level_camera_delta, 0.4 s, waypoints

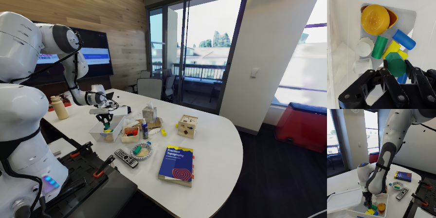R -502 542 838, 0 100 -3, -100 0 -8, 38. Camera 643, 0 43 90, 100 1 0

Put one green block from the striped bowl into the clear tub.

R495543513503496500463
